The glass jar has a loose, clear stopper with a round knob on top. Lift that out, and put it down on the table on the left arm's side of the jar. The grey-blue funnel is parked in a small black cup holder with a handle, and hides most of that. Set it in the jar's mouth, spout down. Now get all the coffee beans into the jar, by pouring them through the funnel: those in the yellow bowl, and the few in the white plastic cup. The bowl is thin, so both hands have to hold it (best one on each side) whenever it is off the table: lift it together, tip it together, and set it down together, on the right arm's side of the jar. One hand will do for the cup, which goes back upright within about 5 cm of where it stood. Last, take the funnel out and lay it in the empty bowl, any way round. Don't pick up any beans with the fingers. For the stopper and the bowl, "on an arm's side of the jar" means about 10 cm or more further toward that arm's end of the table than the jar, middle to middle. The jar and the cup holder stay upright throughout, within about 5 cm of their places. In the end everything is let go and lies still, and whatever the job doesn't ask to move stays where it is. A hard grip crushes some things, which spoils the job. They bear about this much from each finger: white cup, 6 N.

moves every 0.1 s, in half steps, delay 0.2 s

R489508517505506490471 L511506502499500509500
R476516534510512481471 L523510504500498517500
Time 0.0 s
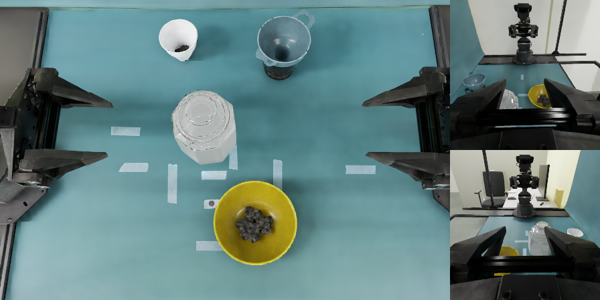C574 R538620295400501501501494600062 L457621296600508498498498400062

R466518553515518471483 L536510510501498525500
R462514565516520468500 L542508514500496530500
R464516569515520467500 L543508518499496532500
R466518568515518465500 L542510521498494535500
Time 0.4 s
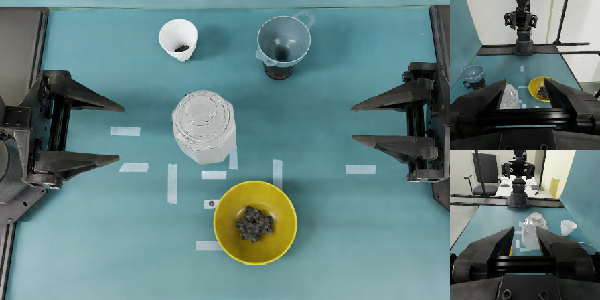C574 R534625300401515507505487599034 L461625296598521498499498400062

R470520569514516463500 L539510524497494533500
R473522570513514461500 L537512525497494533500
R477524570511510462500 L535512525497494531500
R480524572507510461500 L531510525497494531500
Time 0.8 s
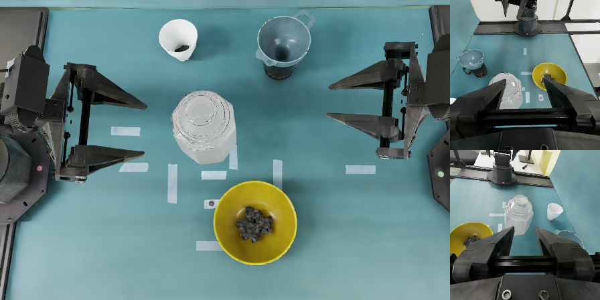C574 R529632311409537518510477597034 L467630299590543501502499400062

R485526569501508461500 L528512528497492531500
R486526567501506461500 L526512529497492533500
R491528567497502463500 L524512530497492533500
R493526567495498463500 L521512533497492531500
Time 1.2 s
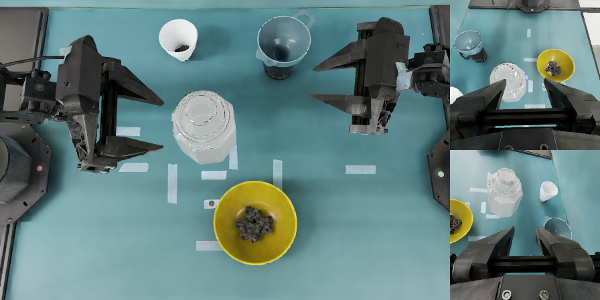C574 R526640322423559523505469595034 L472636303578562503506498400062

R496528565491496463500 L517510534497490531500
R500526562489496466500 L514508533498490529500
R498510541492498479500 L511498524498494518500
R501504536492496484500 L510496520499494515500
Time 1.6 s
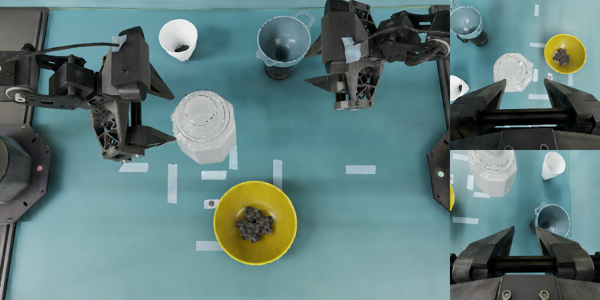C574 R525649332441578519494472596034 L474641307562578505510498401062

R502504535490492485500 L508496523499494515500
R504506539490494485500 L508496523499494515500
R501498532493498492500 L504490518499494509500
R500494523493496494500 L504488516498494507500
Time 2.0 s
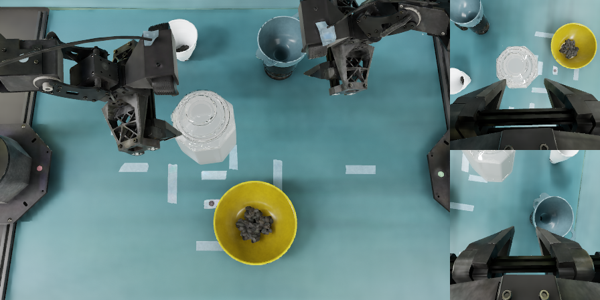C574 R526655337452587511486480597034 L475644310550586506513499401062

R499492522494496496500 L505486513498494505500
R500492523494496496500 L504488516500494504500
R502490523495496498500 L506486515500494504500
R501490521495498498500 L504486516500496504500
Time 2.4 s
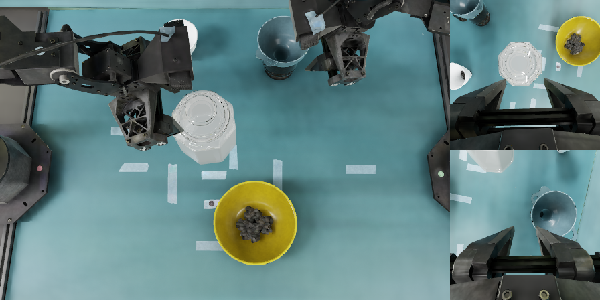C574 R526658340458591506481485597034 L475646312544590506515499401062

R501490521495498498500 L504486516500496504500
R499490520495496498500 L503486514499496503500
R499486515 L505482509
R498480511 L505480507
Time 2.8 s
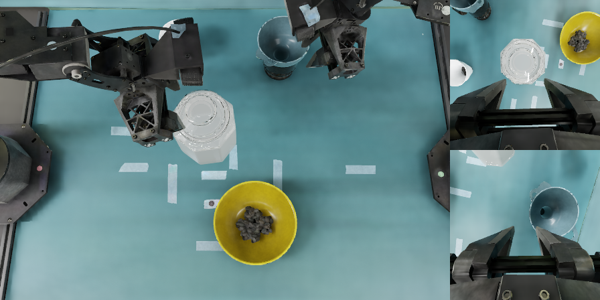C574 R527660342463593500477491597034 L475647314537593506517500401062

R497478510502502506500 L505478507
R496478508502502506500 L505478507500498494500
R496478508502502506500 L504480505500496496500
R496478508502502506500 L501482504
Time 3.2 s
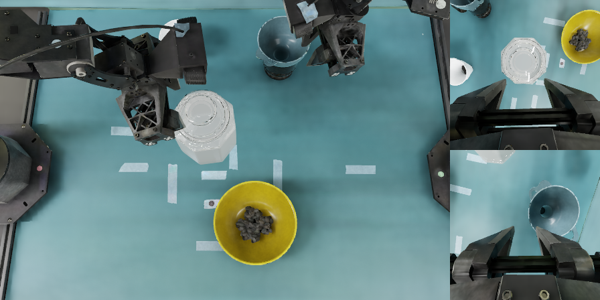C574 R528661343465594498476493597034 L475647314536593506518500402062

R496480508502502506500 L500486500
R498484505 L500490500
R499488503 L500490500
R500494500 L500492500
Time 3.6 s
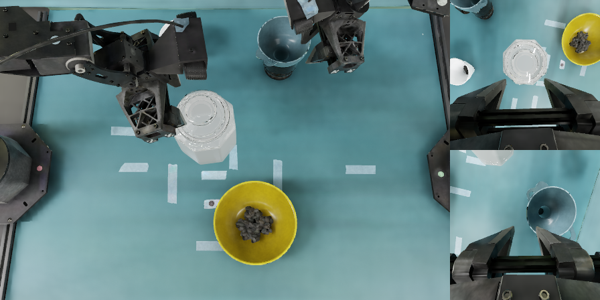C574 R527660344463593498477493597034 L476646315537593507519500402062

R500496500 L500494500
hold
hold
hold
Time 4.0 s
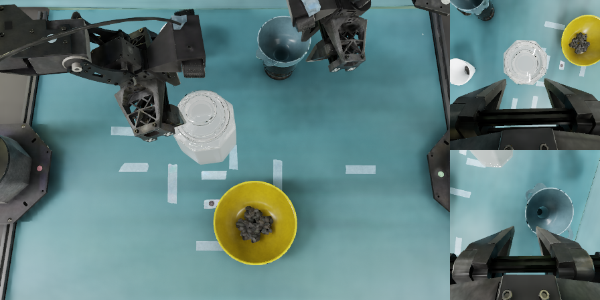C574 R527658344462593499477492597034 L476645315538592507519500402062

R490522502 L515520501
R483538500 L525536504
R480552497 L533548507
R489546493 L519540506
R491546486498498494500 L514538503
R491544486498498494500 L512538504
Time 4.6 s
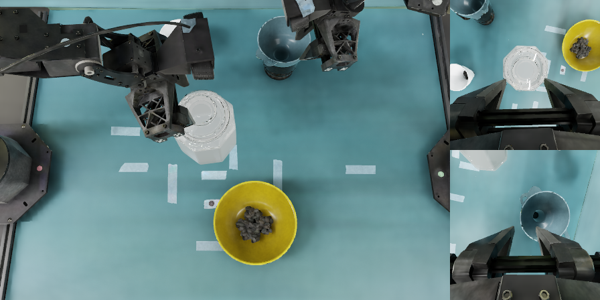C574 R524661346460592501479490597034 L479648316539592507519500402062

R493546486496498495500 L511540502
R495542487496498495500 L509538501
R498540488496498495500 L504538500
R497538486498496494500 L503538501
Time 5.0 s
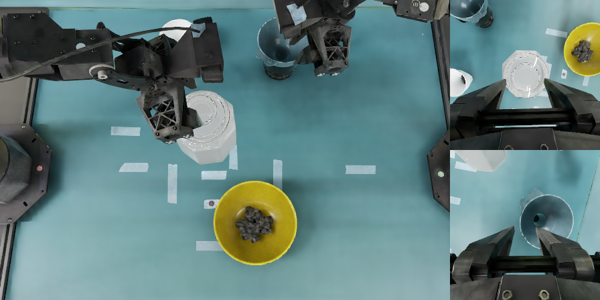C574 R522664346460592501478489597034 L482651316540591508519500402062

R494536485496498495500 L502538499
R497538486496498495500 L502538499
R499532485496498495500 L499534498
R501528487496498495500 L496530500
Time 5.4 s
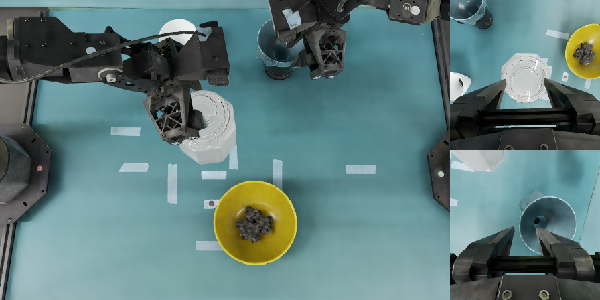C574 R521668346460592501478489597034 L484654317540591508519500402062

R503524484496498495500 L493524498
R503522484496496495500 L493522498
R505522483498496494500 L493524498
R505520485498498494500 L493524498
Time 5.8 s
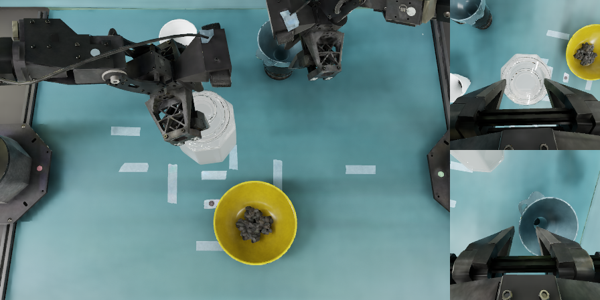C574 R521669346460592501479490597034 L484655317540591508519500402062

R503514490 L496516501
R502510493 L497510499
R501506497 L498506501
hold
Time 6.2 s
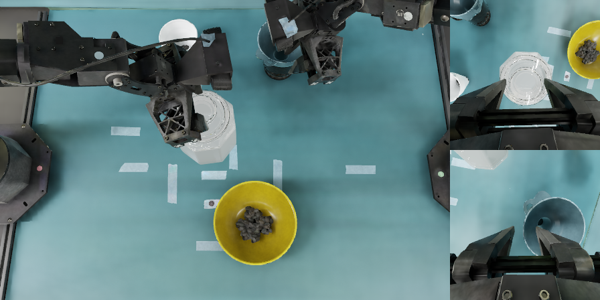C574 R521671345462592500477490597034 L483657317538592507519500402062

hold
hold
hold
hold
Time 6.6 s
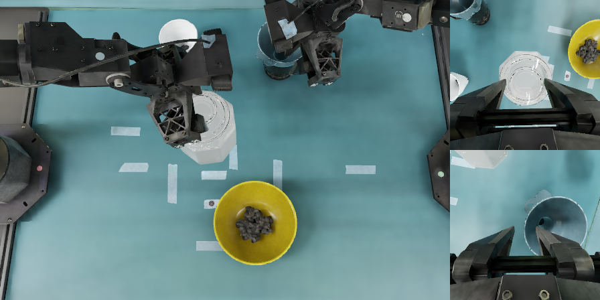C574 R521672344462593500477491597034 L483658316538592507519500402062

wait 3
R500500500500500500465 L500500500499502498460
R500500500500500500465 L500498500499502498460
R500500500500500500479 L500500500500500500460
L498500501500498500460
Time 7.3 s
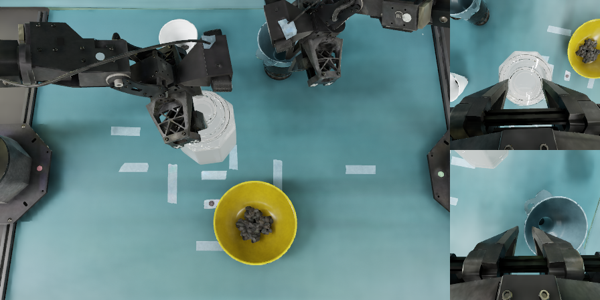C574 R521672344462593500477491597011 L483658316538592507518500402051

L499498503500498500460
hold
R500480500 L498494501
R501464502 L498488501
R499434503 L498480501
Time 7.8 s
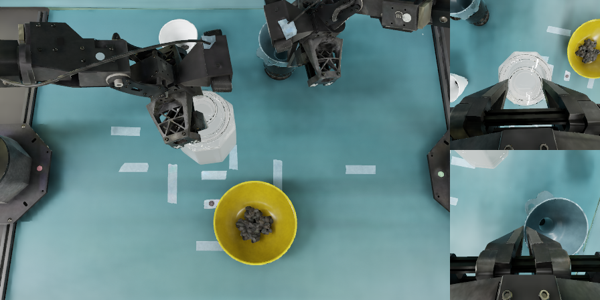C574 R521672344463593500477491597001 L483658316538592507518500402051

R493406505 L501474502
R491410505505498507499 L503472501
R489406504505500507499 L507462502
R487404500504502505499 L509454501502500493490
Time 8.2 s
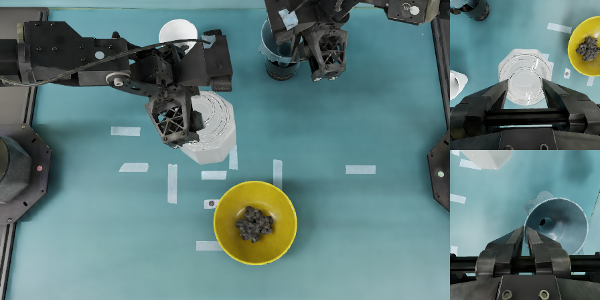C574 R522665344465594498477493597001 L482658316536593506519500402051

R484404497504502505499 L510452503502500493490
R486426497504500505499 L510454503501500491490
R483436495505502507499 L506456500501500491490
R482442492505504507499 L504456499502502493490
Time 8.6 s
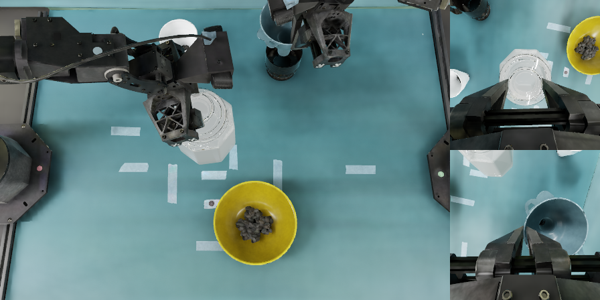C574 R521653343465594498478494597001 L482655316535594506519500402051

R479444491505504507499 L504456499502502493490
R481448490505502507499 L504458499502502493490
R485452495505502507499 L506462498501502491490
R489456498505502507499 L506464498501502491490
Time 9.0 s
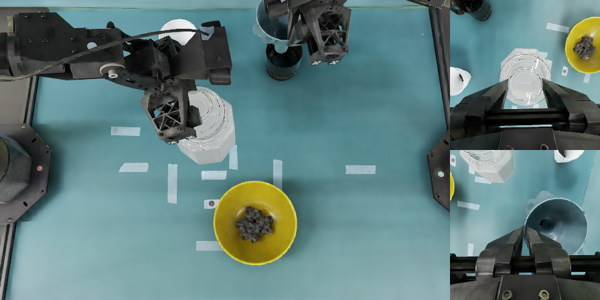C574 R518647341465594499481494598001 L481652316535594506519499402051

R489458498504502505499 L506464500504502492490
R489458498504502505499 L506464500504502492490
R488460496505502507499 L506464498504502492490
R489464498504502505499 L508466497502502493490
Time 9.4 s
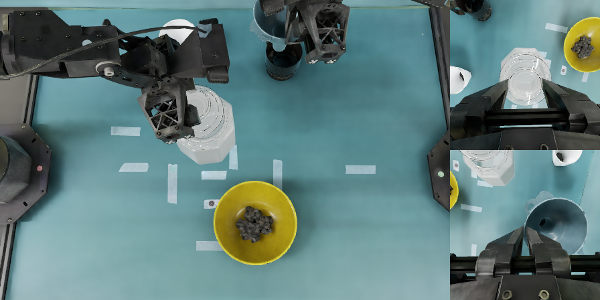C574 R517644340465594500482493598001 L481651316535594506519499402051

R491468499505500507499 L508468497501502491490
R494472502503500508499 L508470499501502491490
R495476504502500506499 L508472497502502493490
R494476502502500506499 L508474499502502493490
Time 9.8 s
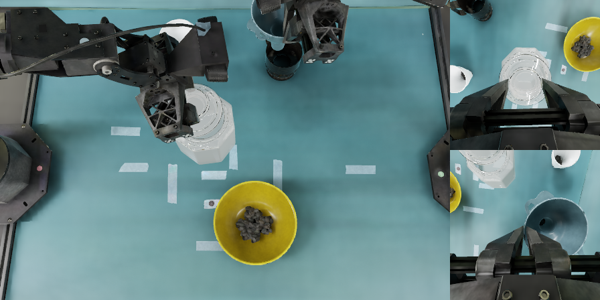C574 R516642339465594501483493598001 L481650316535594506519499402051

R495476504504500505499 L508474499504502492490
R495478504505500507499 L508480497502502493490
R497480503504500505499 L506486498
R496486501 L504492499
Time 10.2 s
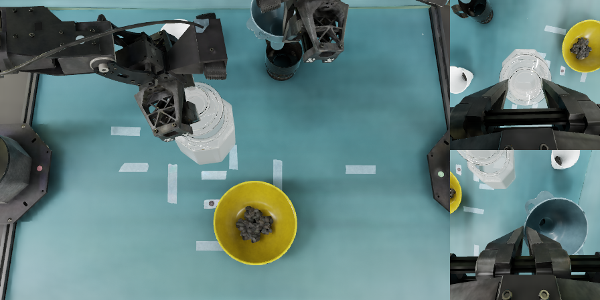C574 R516641339464593501483493598001 L481648316537593506519499402051

R499492503 L502496499
hold
hold
hold
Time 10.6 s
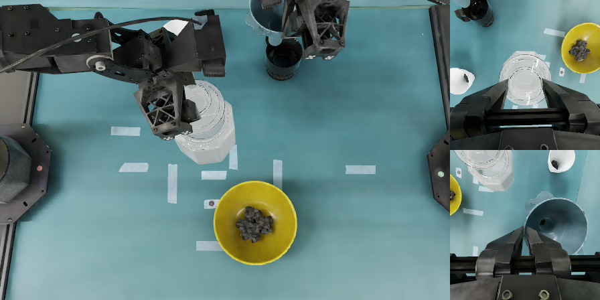C574 R515639340463593502483491598001 L482647316538592507518499402051

hold
R481484484498506501499 L481494488501504502490
R464468466498512501499 L461488476501506502490
R463472463500510500499 L459492475501508502490
R454484457499510498499 L450506467499510503490
R447492456499514496499 L437520463500510504490
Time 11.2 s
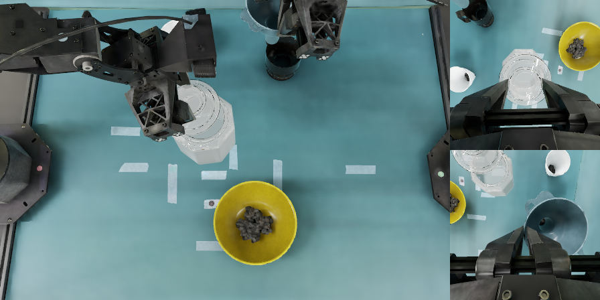C574 R512634337461592504489491599001 L479644314540591506516500401051

R440490448499516496499 L429522458500512504490
R453498460499510496499 L447520466500508504490
R453504460501512497499 L448528468500508504490
R446508458501518497499 L443536466500508504490
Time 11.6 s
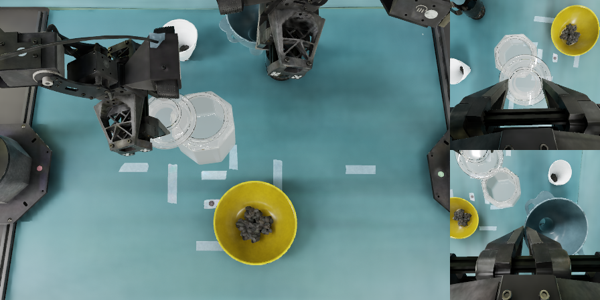C574 R504630329462592507498491600001 L470643308541591504510500400051

R436510449501518497499 L434544460498510505490
R452510456499510498499 L450538469498508505490
R452514458501512497499 L454548474500508506490
R446518458500516496499 L454564474500508506490
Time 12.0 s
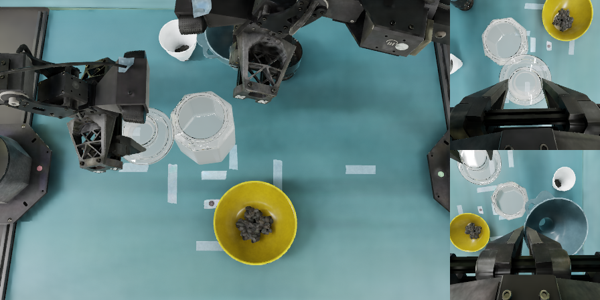C574 R495629321462592511508492599001 L461646303541591502505500400051

R437522451500518496499 L450574469500508506490
R452520458501512497499 L462560478500506506490
R456532463502512499499 L468568484500504506490
R455546465501514497499 L472582489500502506490
